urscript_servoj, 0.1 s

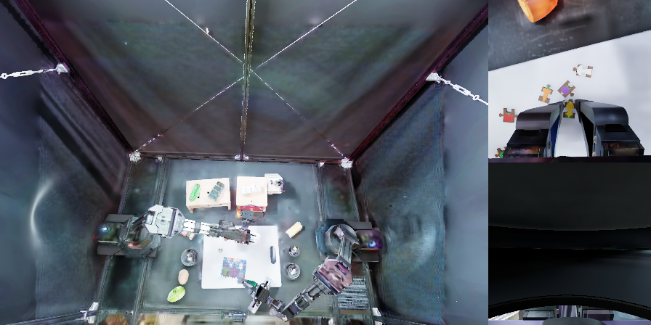R joints 47 40 16 -86 69 143, -189 -23 20, 53 78 -34, -83 56 -1, 0. L joints -3 31 -5 10 61 -87, -1 -14 33, 14 -5 -99, -21 -98 2, 11. Camera -205 19 1252, 44 -2 -90, 2 -100 4
servoj([0.8233, 0.6959, 0.2740, -1.4927, 1.2069, 2.4953]) # right
rq_move(255) # right
servoj([-0.0494, 0.5456, -0.0800, 0.1680, 1.0602, -1.5123]) # left
rq_move(209) # left

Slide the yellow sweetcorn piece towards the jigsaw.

servoj([0.8235, 0.6991, 0.2762, -1.4832, 1.2013, 2.4946]) # right
servoj([-0.1154, 0.5615, -0.1012, 0.1680, 1.0847, -1.6340]) # left
rq_move(230) # left
